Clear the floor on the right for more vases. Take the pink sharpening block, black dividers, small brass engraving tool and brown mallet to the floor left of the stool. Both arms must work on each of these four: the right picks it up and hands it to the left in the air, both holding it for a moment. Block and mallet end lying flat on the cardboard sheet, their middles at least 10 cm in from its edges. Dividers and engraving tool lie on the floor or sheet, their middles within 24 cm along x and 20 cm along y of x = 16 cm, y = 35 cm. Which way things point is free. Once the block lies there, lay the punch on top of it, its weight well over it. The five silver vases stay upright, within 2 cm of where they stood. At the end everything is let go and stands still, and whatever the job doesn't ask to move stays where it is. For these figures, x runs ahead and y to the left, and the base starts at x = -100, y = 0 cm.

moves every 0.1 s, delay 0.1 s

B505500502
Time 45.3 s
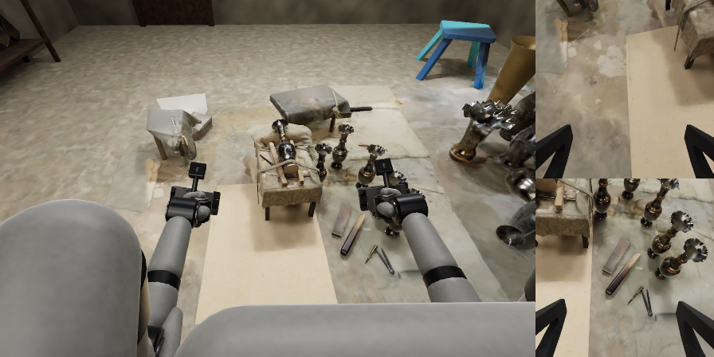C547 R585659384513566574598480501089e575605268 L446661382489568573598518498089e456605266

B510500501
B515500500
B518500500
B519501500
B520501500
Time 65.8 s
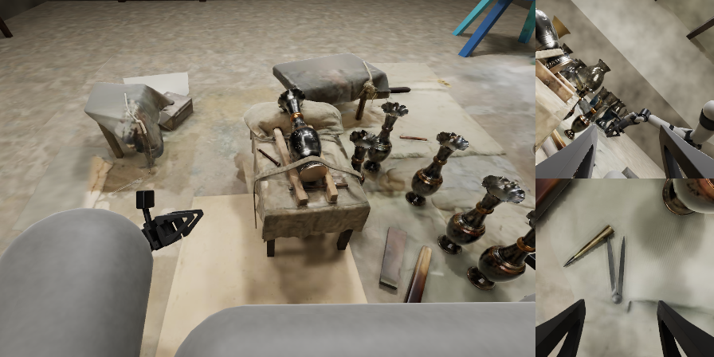C547 R652667304495597526598499522058e608586226 L460623341588459525486429431049e428592256

R500520499e500521500 L500520500e500520500
R500522500e500522500 L500522500e500522500
R501522500e500522500 L500522500e500522500
R500522500e500522500 L500522500e500522500
R500522500e500522500 L500522500e500522500
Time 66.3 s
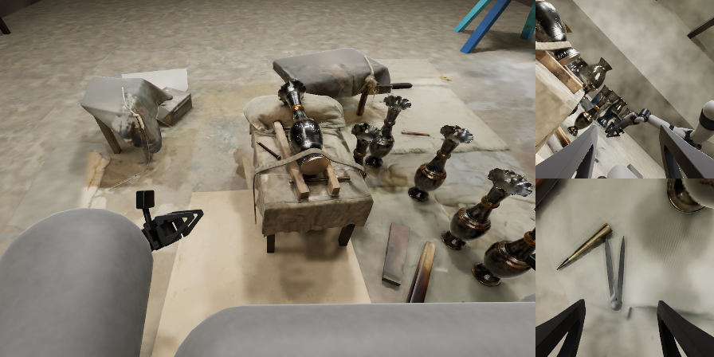C547 R651666304495597526598499520058e606584226 L459622343588459524485429431049e426590259

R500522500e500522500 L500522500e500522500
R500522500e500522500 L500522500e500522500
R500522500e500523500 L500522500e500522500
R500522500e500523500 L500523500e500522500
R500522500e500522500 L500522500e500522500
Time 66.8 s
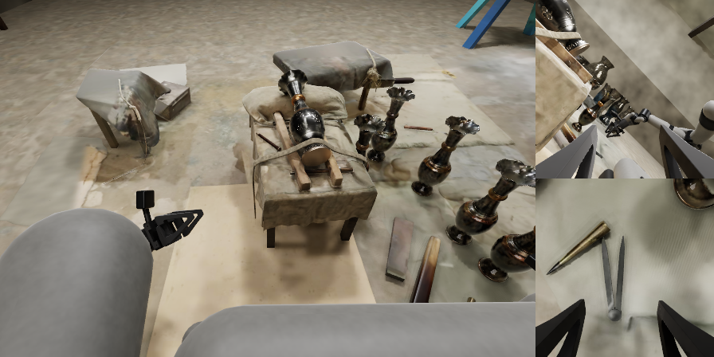C546 R652666303495597526598499522058e609584225 L460622339587459525486429431049e429590254

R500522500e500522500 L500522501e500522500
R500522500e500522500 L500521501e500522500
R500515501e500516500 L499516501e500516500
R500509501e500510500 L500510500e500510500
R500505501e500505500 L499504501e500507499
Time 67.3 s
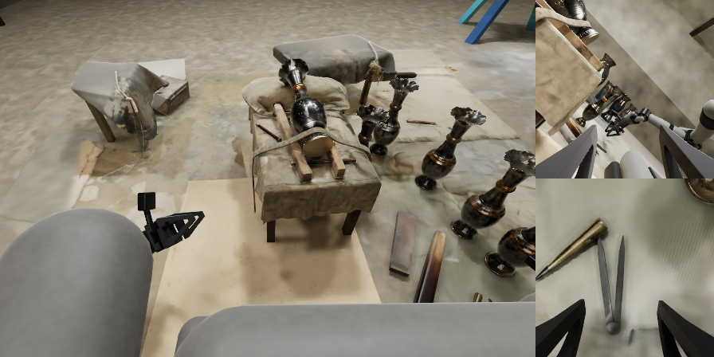C546 R655663300496597526598499520058e610581223 L464621339588459524485428432049e431587256

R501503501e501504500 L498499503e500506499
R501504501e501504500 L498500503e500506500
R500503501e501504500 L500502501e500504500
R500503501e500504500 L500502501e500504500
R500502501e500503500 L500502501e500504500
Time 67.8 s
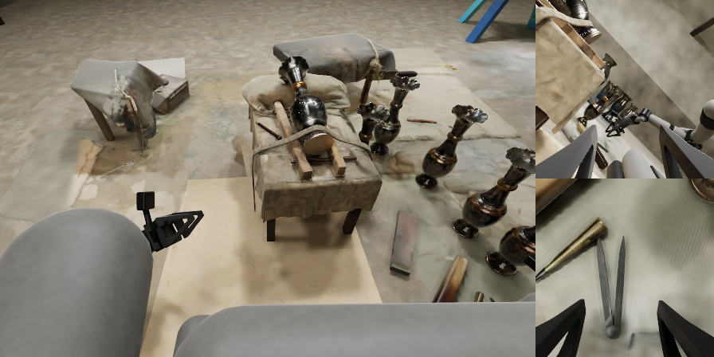C546 R651668301496597526598499520058e606586224 L460624341588459523485429431049e427591258

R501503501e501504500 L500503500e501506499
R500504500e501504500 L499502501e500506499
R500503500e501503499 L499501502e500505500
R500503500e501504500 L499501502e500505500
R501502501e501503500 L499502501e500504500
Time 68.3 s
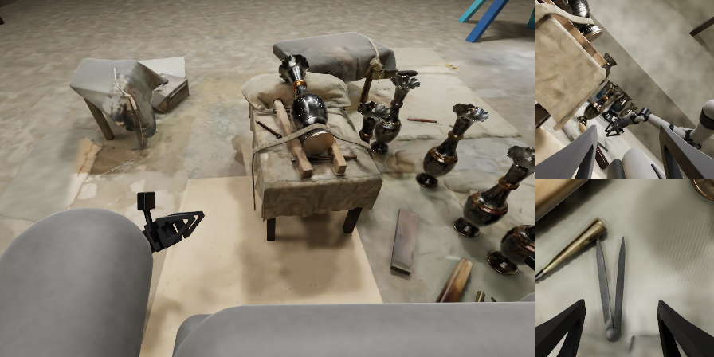C546 R651668301496597526598499519058e606586224 L461625341588459523485429432049e427591258

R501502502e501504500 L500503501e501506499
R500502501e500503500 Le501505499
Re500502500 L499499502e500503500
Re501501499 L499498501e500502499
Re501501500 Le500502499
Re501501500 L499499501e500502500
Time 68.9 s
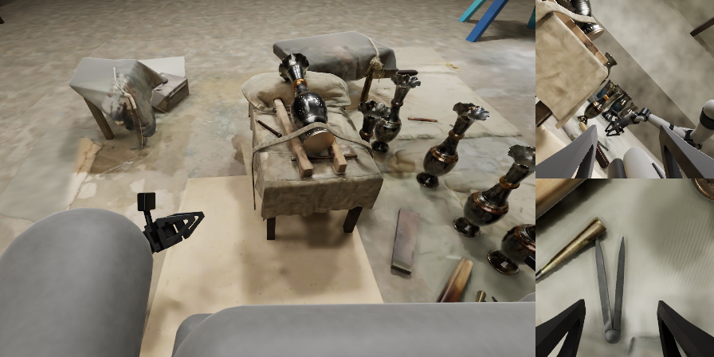C546 R651668301496597526598499519058e606586224 L460624341588459523485429432049e427591258

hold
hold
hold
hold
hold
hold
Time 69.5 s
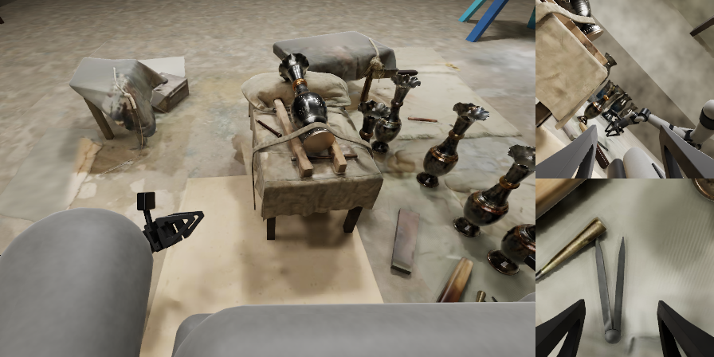C546 R651668301496597526598499519058e606586224 L460624341588459523485429432049e427591258

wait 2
R497508500
R494515499
R492523498
R493527498
R497522500
R500517501
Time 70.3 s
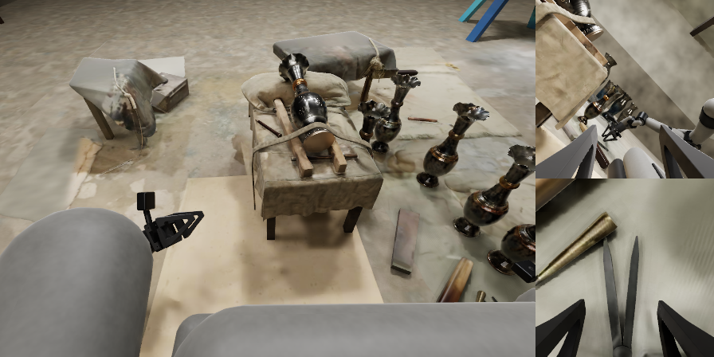C546 R648676300494597525598501520058e605588225 L460624341588459523485429432049e427591258

R502508502e495508504
R501504502e495506501
R499502501
hold
hold
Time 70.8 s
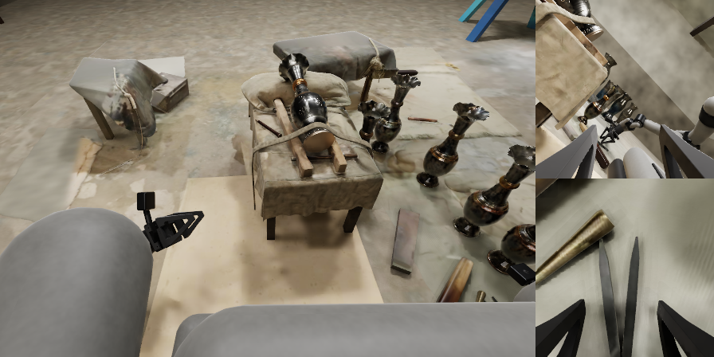C546 R648679300496597526598499519058e603590227 L460624341588459523485429432049e427591258

hold
R499504501
R499507501501499500500
R499509500
R500508498
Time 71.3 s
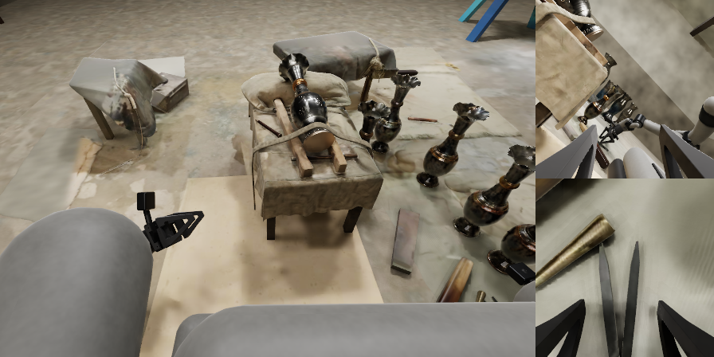C546 R648680301495596526598499520058e603590227 L460624341588459523485429432049e427591258

R500507500
R502507501
R501507501
R501507500
R501507500
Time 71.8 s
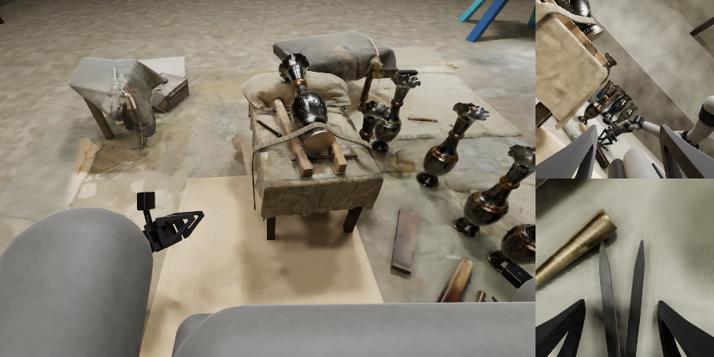C546 R648683301494596526598500520058e603591228 L460624341588459523485429432049e427591258

R502507500
R502507500
R500500500
R500500500500500500500
hold
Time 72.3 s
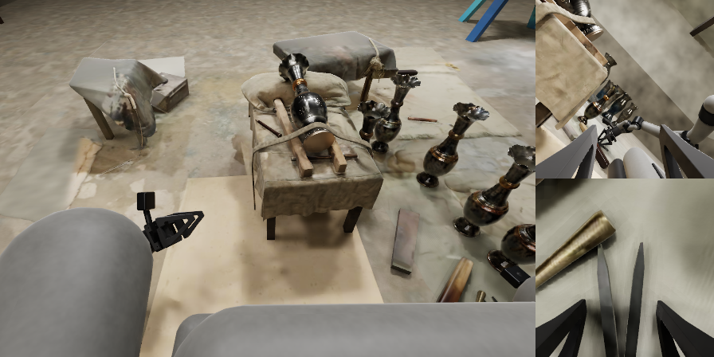C546 R648684301494596527598500520056e603591229 L460624341588459523485429432049e427591258

R501501499
R500501499500500500460
R500501499500500500460
R500501499500500500460
R500501499500500500478
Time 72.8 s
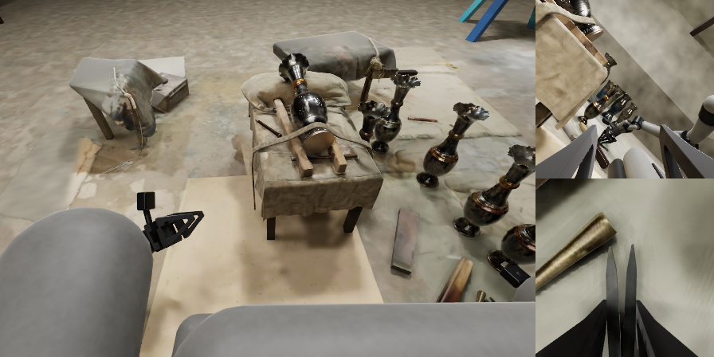C546 R648684301494596527598500521020e603591229 L460624341588459523485429432049e427591258

R500501499500500500483
R500501499500500500483
R502491499499500501483 L503499501
R503482498499500502490 L505497501
R499476503499499507490 L509495501
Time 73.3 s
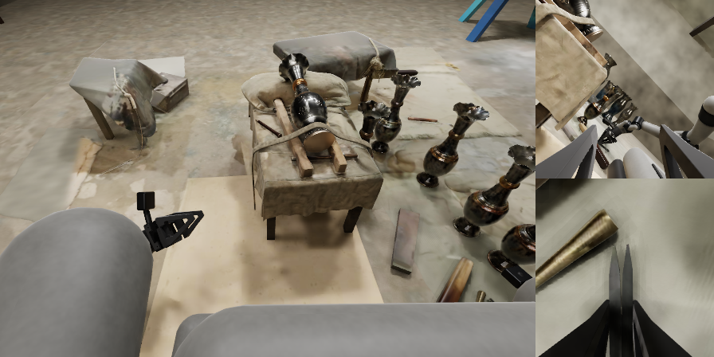C546 R648682300493596526598501520018e603590229 L461624341588458523484429431049e427591258

R491477507499498512490 L511495502
R473472516500496518490 L514495501500499500500
R460464524502494521490 L516495500
R448462527504493522490 L518495500500499501500e496499493
R447462526505494521490 L519495501500499502500e495498494
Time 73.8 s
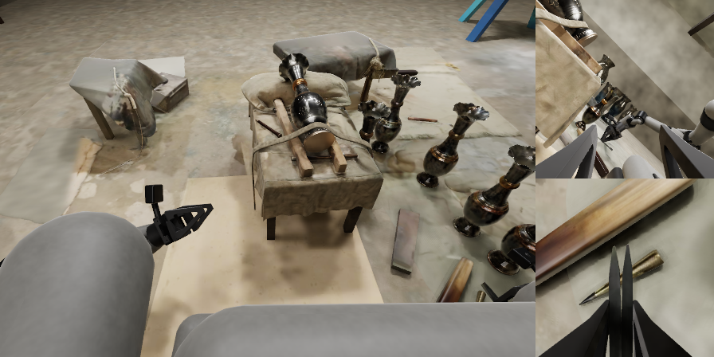C546 R636667307465590526592528526018e607586229 L467619343588458523485430430049e426591256

R444463525505494520490 L520495501500499503500
R444464525506494520490 L519496501501499504500
R443463526507495520490 L518496500501499504500
R443462525508496519490 L517494500500499503500
R442463523508496519490 L517490501
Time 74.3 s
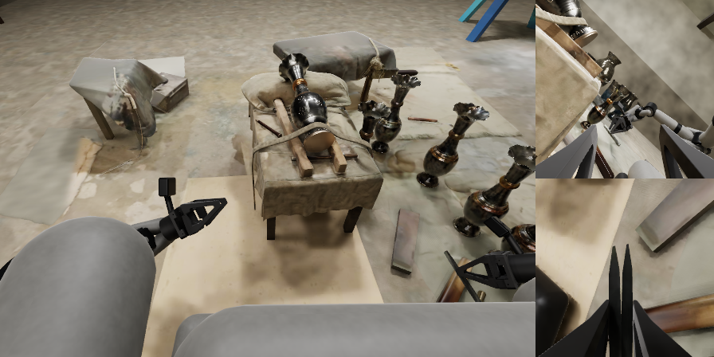C546 R608649319434570529575554539018e606587230 L476615344589462523489431429049e425590253

R441464522508496520490 L518488501500499502500
R440464522508496520490 L518486499
R437464521508496520490 L516487497500498500500
R438464519508496519490 L514490495
R438465519508497518490 L513491494499497499500
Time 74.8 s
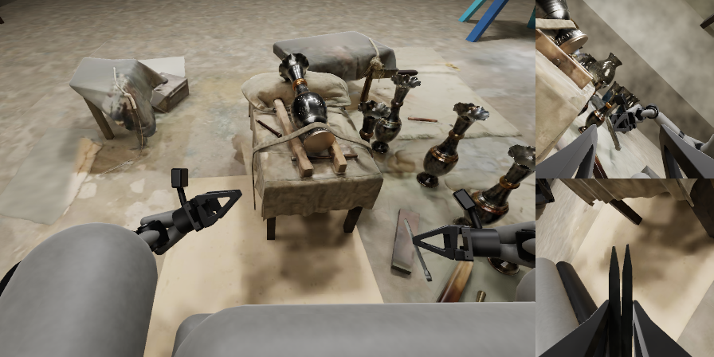C546 R578631329413540531550569552018e601593233 L485608343589463525491431428049e424590250

R439466518508498517490 L511492494499496499500
R438466517507498518490 L510495493499495499500
R438466516507498517490 L508499490499495499500
R437466516507498516490 L508500489499495498500
R437466514507498515490 L507502488499495498500
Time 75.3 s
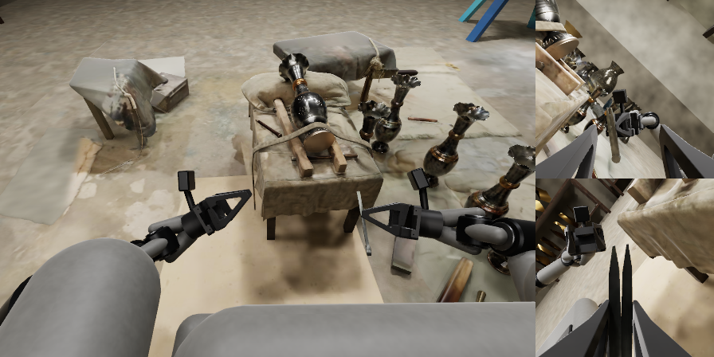C546 R547616337405509529526574562018e588603238 L491605340587460531494430429049e424592244

R437466514506498514490 L506503487499494498500
R439467513505499513490 L504505487499494498500
R440467513505499512490 L504506487499495497500
R450472512504499509490 L504506490499495498500
R458476511504500506490 L504505492499495499500
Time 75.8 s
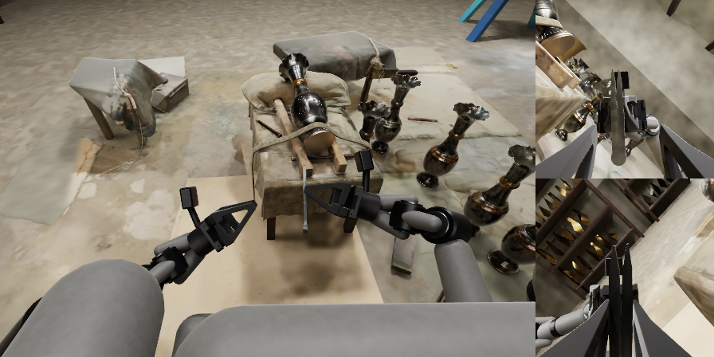C546 R516601341404485525506573568018e573610245 L494606333582457538496429429049e427593235

R471483510503501503490 L504503496500497499500
R477488507502500503490 L504502499
R489494505 L503501500
R495497503 L502501500
R500499503
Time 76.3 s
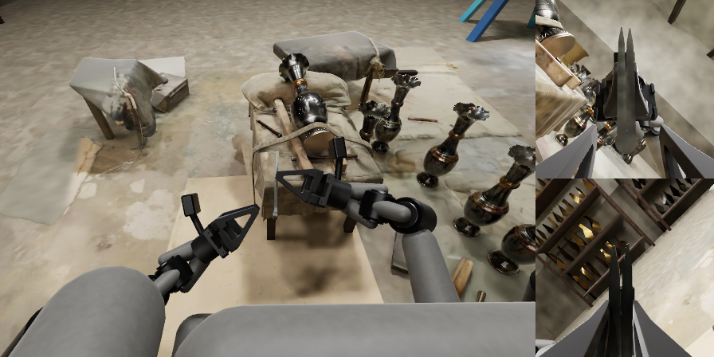C546 R504595344405479524501572570018e566611249 L495606332579455541497429429049e428595232

R500499503 L501502500
R500499503 L501502500
R500499503 L501502500
R500500502
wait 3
L506497503
L513494507500499501500
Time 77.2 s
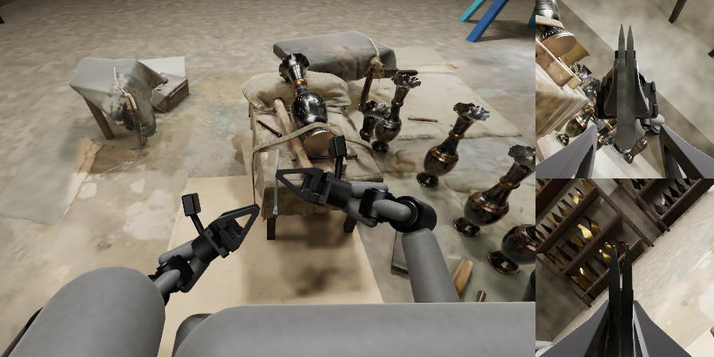C546 R504595345405479524502571570018e565611250 L495607332580456542498429429049e429595232

L519491510
L521488512
L517490511
L514491508
L507497504499501500460
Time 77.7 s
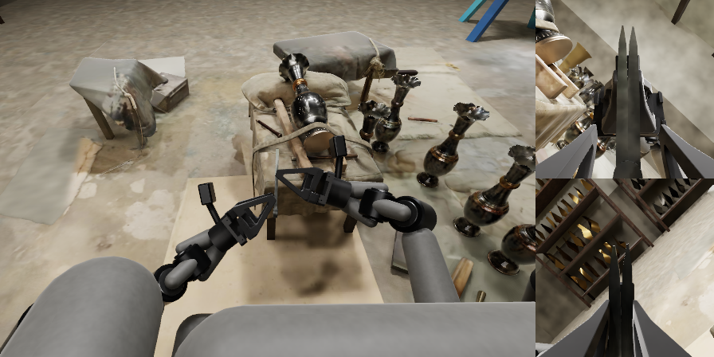C546 R504595345405479524502571570018e565611250 L503602337579457543500429429049e432598235

L503499501499501500460
L501501500499500500465
L501501500499500500482
L500501500499500500483
L500500500500501500483
